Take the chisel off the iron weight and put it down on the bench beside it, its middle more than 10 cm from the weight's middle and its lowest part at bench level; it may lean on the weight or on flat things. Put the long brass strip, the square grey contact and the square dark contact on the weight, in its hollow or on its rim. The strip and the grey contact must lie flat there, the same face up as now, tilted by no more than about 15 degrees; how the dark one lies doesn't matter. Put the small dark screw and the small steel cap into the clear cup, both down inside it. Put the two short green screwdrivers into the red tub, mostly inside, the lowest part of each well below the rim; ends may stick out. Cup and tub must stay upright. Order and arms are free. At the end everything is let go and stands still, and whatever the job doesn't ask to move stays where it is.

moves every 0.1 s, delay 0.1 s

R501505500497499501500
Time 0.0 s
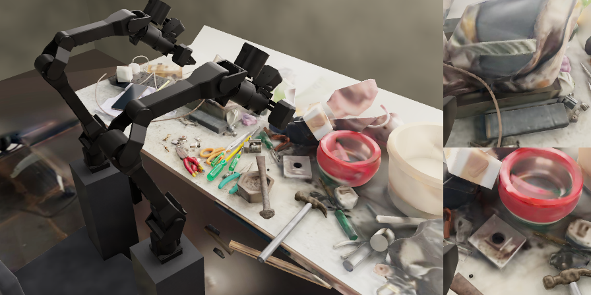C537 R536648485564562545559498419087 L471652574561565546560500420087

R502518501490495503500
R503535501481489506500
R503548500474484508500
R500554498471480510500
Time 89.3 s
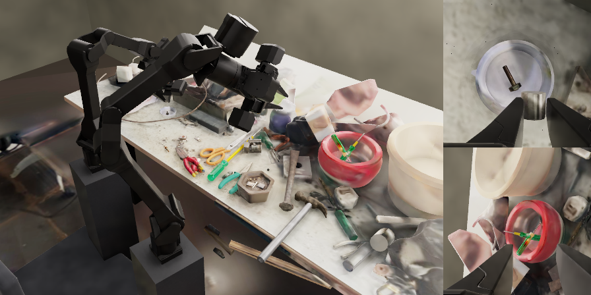C537 R534622454579557524460577449024 L448705595518594528594491468011

L503513504
L502513504
L502512504
L502512504
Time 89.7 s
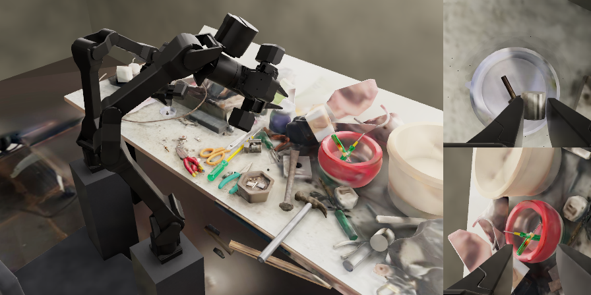C537 R534622454579557524460577449024 L449710596518594528594491468011

L502508503
L502507502
L502507503
L501509502
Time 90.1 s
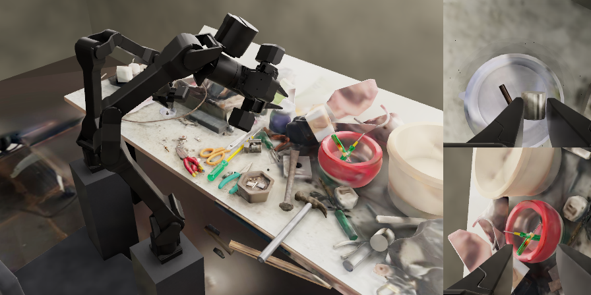C537 R534622454579557524460577449024 L450713597518594528594491468011

L501508502
L501507502
L501504501
L500501501500500499514
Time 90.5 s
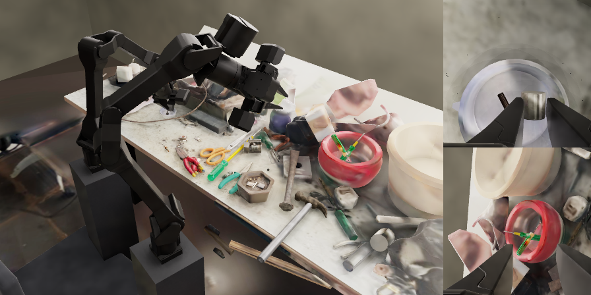C537 R534622454579557524460577449024 L450716598518594528594491468011

L500501499500500499513
L500500500500500500512
hold
hold
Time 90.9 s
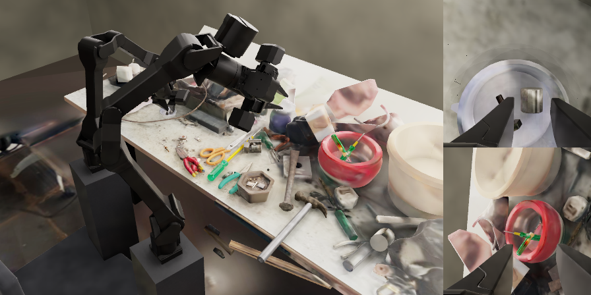C537 R534622454579557524460577449024 L450716598519594528594491468021

hold
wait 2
L500495499
L500488499
L500490500
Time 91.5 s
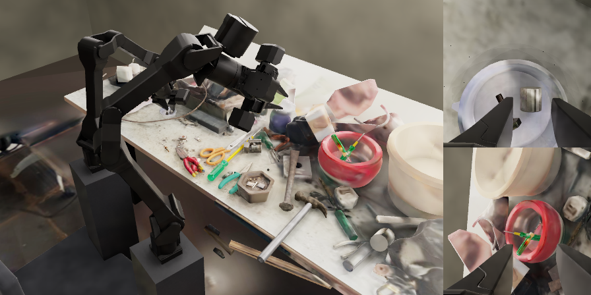C537 R534622454579557524460577449024 L450715598519594527594491468022

L500490501500500500524
L500489500500500500524
L500490500500500500512
L500496500
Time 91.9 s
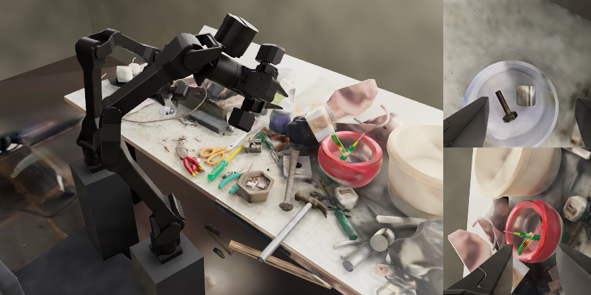C537 R534622454579557524460577449024 L450710598519594527594491468046

hold
hold
hold
L497487495501502500500
L489458482503507501500
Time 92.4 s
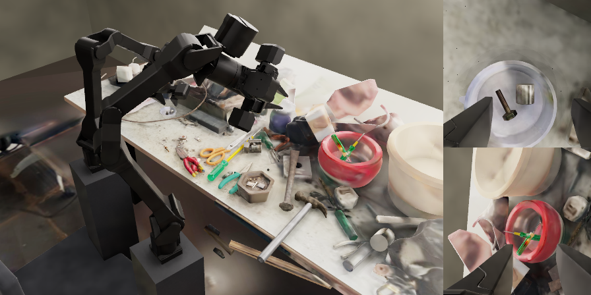C537 R534622454579557524460577449024 L450709598519594527594491468045

L480438469505512501500
L481448471505510501500
L490476485502505501500
L497495496
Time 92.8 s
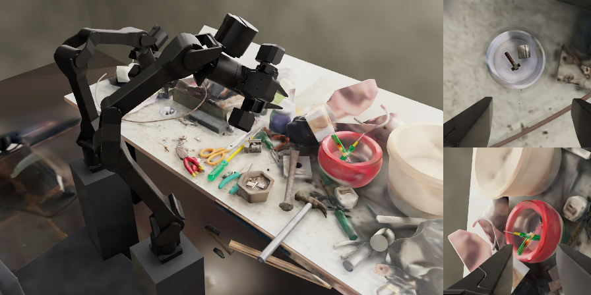C537 R534622454579557524460577449024 L444690588521593530589494455045

L500500499
hold
hold
hold
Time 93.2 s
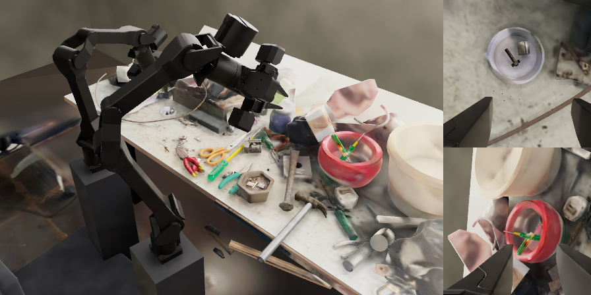C537 R534622454579557524460577449024 L444690588521593530589494455045

hold
hold
hold
hold
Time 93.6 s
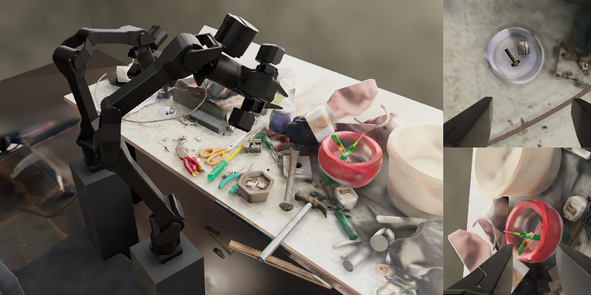C537 R534622454579557524460577449024 L444690588521593530589494455045

hold
hold
hold
hold
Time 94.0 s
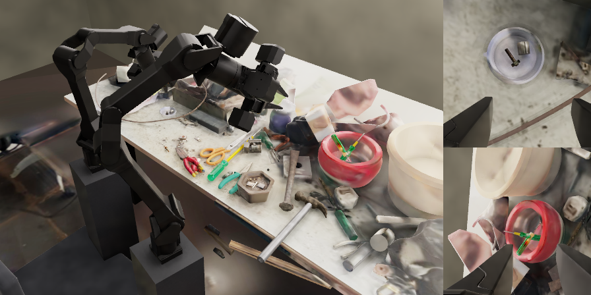C537 R534622454579557524460577449024 L444690588521593530589494455045

hold
hold
hold
hold
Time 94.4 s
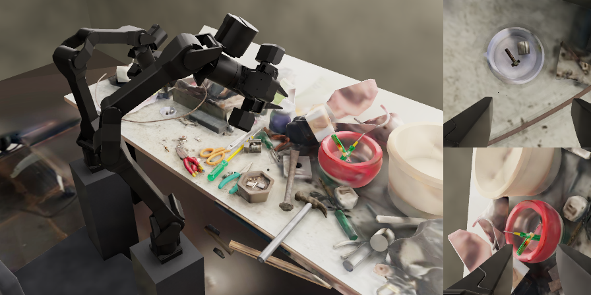C537 R534622454579557524460577449024 L444690588521593530589494455045

done
